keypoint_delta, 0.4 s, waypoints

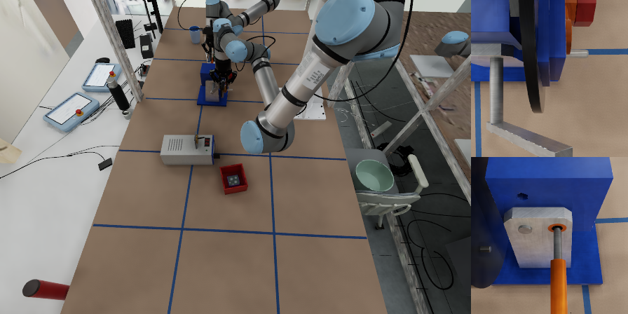R -129 890 1312, -3 89 -45, -100 0 7, 14. L -50 825 984, -1 100 0, 100 1 -7, 30. Camera 1048, 1 83 55, 100 -1 0

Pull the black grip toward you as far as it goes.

R500501494485500501514500499 L500500500495500500504500500
